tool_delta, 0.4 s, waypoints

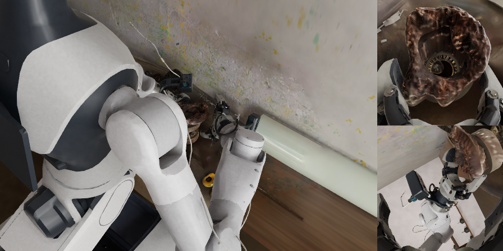R 76 907 845, -31 35 88, -25 87 -43, 126. L -1 998 925, 74 67 0, 0 0 -100, 96. Camera 1114, 0 75 66, 100 0 0

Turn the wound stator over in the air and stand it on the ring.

R512511501488512489501 L491501508499500500459
